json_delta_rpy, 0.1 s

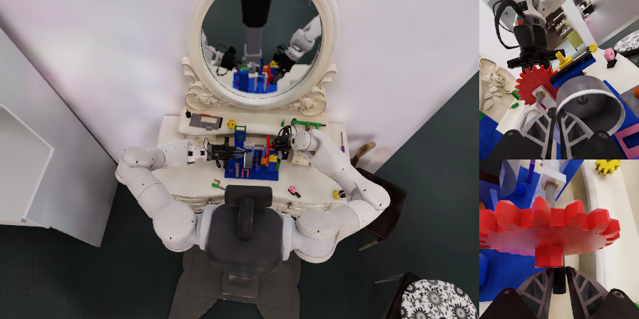R 496 -123 89, 36 50 -79, 91 0 42, 15. L 435 15 114, 13 -97 -20, -80 1 -60, 1. Camera -199 12 1242, 47 2 -88, 6 -100 1

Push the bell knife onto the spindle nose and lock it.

{"right": {"position": {"x": 0.4, "y": 0.1, "z": 0.2}, "rotation": {"roll": 0.3, "pitch": -1.6, "yaw": 0.0}, "grip": 0.15}, "left": {"grip": 0.00}}
